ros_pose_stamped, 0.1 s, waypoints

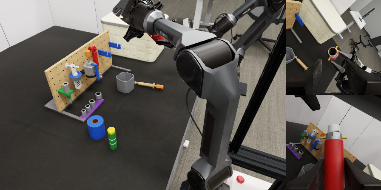R 303 -183 261, 91 41 -3, 36 -77 53, 38. L 320 -76 347, 18 -86 -49, -58 -49 65, 44. Camera 50 620 639, 29 -71 -64, -93 -38 1
right_pose: {position: {x: 0.3027, y: -0.1832, z: 0.2607}, orientation: {x: 0.634, y: 0.337, z: 0.694, w: 0.047}}
right_gripper: {position: 0.0376}
left_pose: {position: {x: 0.3197, y: -0.0759, z: 0.3467}, orientation: {x: 0.833, y: -0.222, z: 0.230, w: 0.452}}
left_gripper: {position: 0.0441}

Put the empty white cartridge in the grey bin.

right_pose: {position: {x: 0.3027, y: -0.1827, z: 0.2605}, orientation: {x: 0.634, y: 0.337, z: 0.694, w: 0.049}}
right_gripper: {position: 0.0000}
left_pose: {position: {x: 0.3196, y: -0.0776, z: 0.3463}, orientation: {x: 0.831, y: -0.223, z: 0.231, w: 0.454}}
left_gripper: {position: 0.0438}
